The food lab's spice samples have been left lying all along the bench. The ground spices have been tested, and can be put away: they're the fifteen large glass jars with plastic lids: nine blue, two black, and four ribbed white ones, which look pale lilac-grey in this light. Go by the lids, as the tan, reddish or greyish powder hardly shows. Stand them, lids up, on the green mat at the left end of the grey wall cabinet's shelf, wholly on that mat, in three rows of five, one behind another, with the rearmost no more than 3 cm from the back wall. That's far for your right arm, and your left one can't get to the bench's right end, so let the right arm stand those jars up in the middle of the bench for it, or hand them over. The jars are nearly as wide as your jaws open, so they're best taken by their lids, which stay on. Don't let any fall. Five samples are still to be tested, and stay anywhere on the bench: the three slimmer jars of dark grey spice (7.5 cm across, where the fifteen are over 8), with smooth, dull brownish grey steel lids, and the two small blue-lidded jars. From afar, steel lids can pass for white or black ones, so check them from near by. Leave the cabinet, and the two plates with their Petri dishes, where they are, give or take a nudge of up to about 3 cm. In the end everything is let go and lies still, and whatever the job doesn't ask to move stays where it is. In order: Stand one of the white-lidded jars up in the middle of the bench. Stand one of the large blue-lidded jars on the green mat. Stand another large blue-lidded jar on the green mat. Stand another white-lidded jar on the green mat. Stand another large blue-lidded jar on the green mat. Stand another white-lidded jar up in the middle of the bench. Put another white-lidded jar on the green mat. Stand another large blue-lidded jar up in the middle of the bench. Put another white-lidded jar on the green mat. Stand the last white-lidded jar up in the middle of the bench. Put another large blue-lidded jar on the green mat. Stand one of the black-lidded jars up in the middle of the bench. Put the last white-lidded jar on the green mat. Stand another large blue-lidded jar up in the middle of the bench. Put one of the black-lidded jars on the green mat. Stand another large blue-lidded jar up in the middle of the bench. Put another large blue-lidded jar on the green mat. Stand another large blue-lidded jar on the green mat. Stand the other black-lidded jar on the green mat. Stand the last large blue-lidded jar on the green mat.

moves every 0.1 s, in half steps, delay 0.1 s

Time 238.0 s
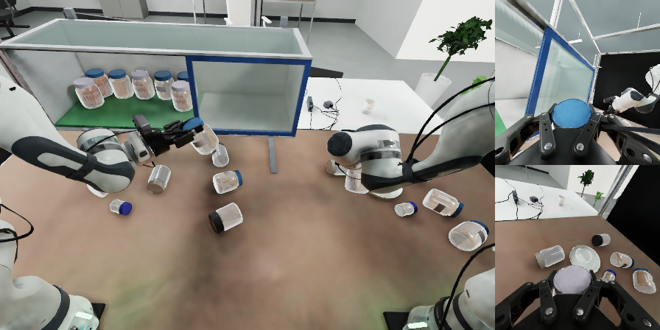C545 R616660413559566547579468447073e631540306 L464614414582484554551479417071e377537303

R407494523516486497490 L444440507505488490490
R405496515518484499490 L443442511505486490490
R400498509520482501490 L441444513506486492490
R390498504522480503490 L435442520506484494490
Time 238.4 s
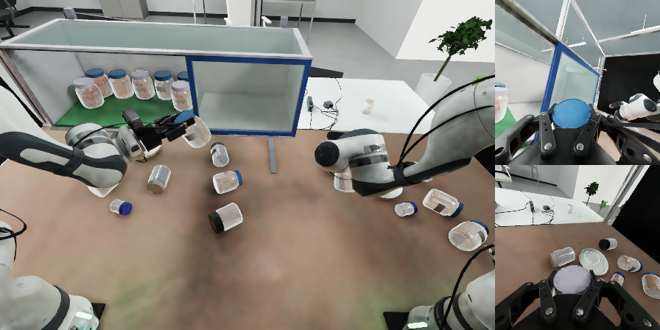C545 R605659414556561556582471451073e629541308 L456609417579483559556479420071e370537300

R408498503518484501490 L445448515506486494490e460500464
R404498499520484503490 L445448521506486494490e466500466
R398498500522484503490 L445450525506484496490
R388500496524482505490 L442454531504482498490
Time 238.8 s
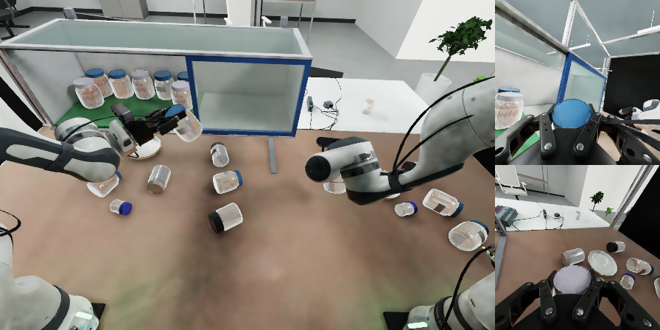C545 R594659412551556565586476455073e626542309 L448606421575483564561480423071e367537297

R404500499518486503490 L455454526504486498490
R400502498518486505490 L454452539504482500490
R396500498520484505490 L451452549502480502490
R398500498520484505490 L451456551502480502490e501498484
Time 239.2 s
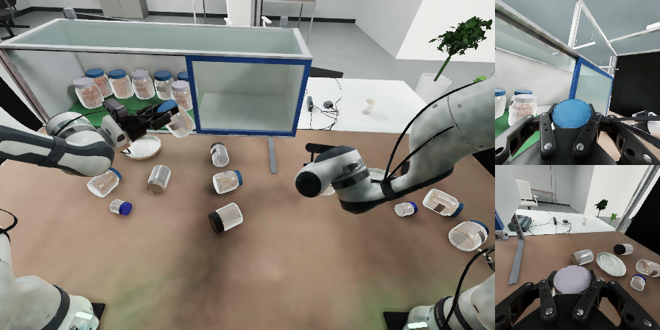C545 R582659410546551573589480458073e623543311 L441605426571487569567482428071e365537294

R406502495518486505490 L445460565500476504490e514498491
R414502497516486505490 L442466575498472506490
R430500502512490505490 L452472569498476504490
R446500503510492503490 L456480579498476508490
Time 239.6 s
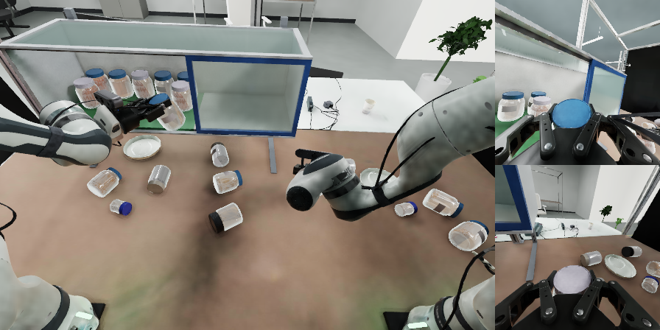C545 R572660409541546579591484462073e620545313 L433603434564493576575485435071e366536293

R456498504508494504490 L459490588497474510490
R462498504506494504490 L468496580497476510490
R460498504506494504490 L471500590495476510490
R456498502508494504490 L471506596493474512490
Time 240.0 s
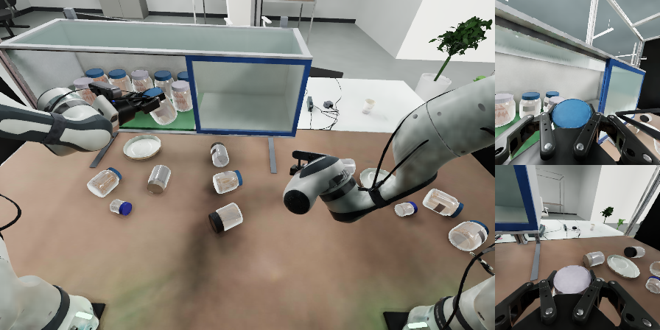C545 R571660409540545580592485463073e619545314 L426603442557500582582488443071e368536295

R456498500508494504490 L475504588495478510490
R442502497510490503490 L473504594493476512490
R428504496512488505490 L471506600493476512490
R430504496512488505490 L475502590495478510490
